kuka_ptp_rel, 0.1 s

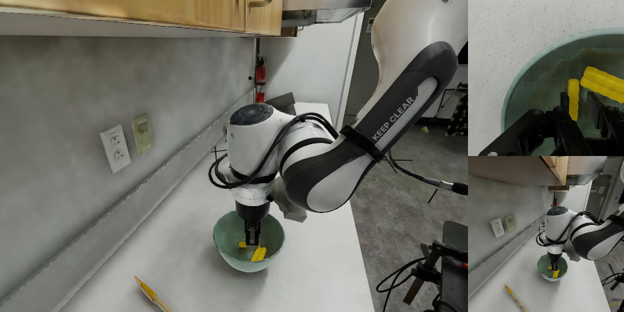R joints 9 32 13 -113 -30 143 9, 575 197 43, 7 -16 -98, -57 81 -17, 22. Camera 344 542 484, 58 -68 -45, -77 -64 -1

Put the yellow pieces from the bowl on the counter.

PTP_REL {A1 -0.10, A2 0.00, A3 0.08, A4 -0.10, A5 -0.03, A6 0.13, A7 0.04}
GRIP(21.2)
